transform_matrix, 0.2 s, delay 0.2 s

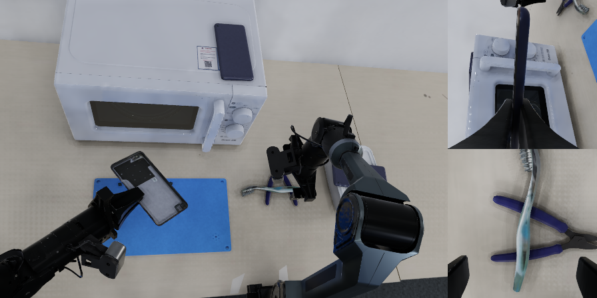R 280 -370 88, -6 -1 -100, 100 3 -6, 89. L 202 2 213, 61 -76 -21, -22 10 -97, 6. Camera -5 -10 867, 41 -22 -88, -8 -98 21
right matrix: -0.035 0.998 -0.056 0.280 0.999 0.035 -0.013 -0.370 -0.011 -0.056 -0.998 0.088; gripper: 0.089
left matrix: -0.761 -0.219 0.611 0.202 -0.640 0.098 -0.762 0.002 0.107 -0.971 -0.214 0.213; gripper: 0.006

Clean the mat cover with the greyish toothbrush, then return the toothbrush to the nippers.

right matrix: -0.028 0.998 -0.060 0.279 1.000 0.028 -0.005 -0.369 -0.004 -0.060 -0.998 0.086
left matrix: -0.797 -0.066 0.600 0.192 -0.603 0.114 -0.789 0.010 -0.016 -0.991 -0.131 0.216; gripper: 0.000
